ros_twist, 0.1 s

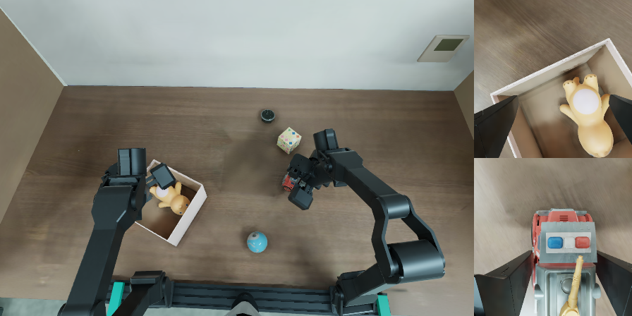R 323 -153 46, 17 29 -94, 87 -50 0, 52. L 252 306 155, 40 30 -86, 61 -80 1, 85. Camera 10 21 832, 45 3 -89, 3 -100 -2

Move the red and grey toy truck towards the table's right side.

right_twist: {linear: {x: 0.009, y: 0.000, z: -0.026}, angular: {x: -0.01, y: 0.00, z: 0.06}}
right_gripper: {position: 0.011}
left_twist: {linear: {x: 0.000, y: 0.000, z: 0.000}, angular: {x: 0.00, y: 0.00, z: 0.00}}
left_gripper: {position: 0.086}
